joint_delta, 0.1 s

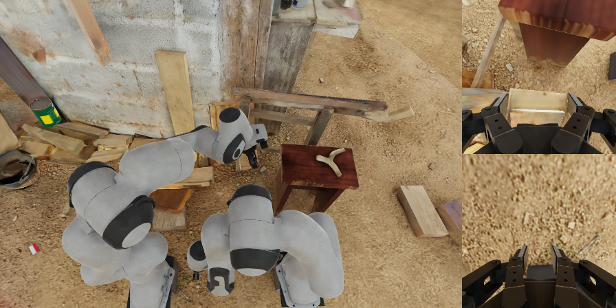R joints 84 34 1 -147 0 188 134, 33 131 128, 0 13 -99, -100 7 1, 32. L joints 17 -1 -63 -127 -17 143 5, 402 -131 470, 9 -33 -94, -99 -13 -5, 73. Camera -160 -1 1376, 54 -3 -84, -3 -100 1

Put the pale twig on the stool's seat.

R685597461597657502666500 L371664531636712480275461
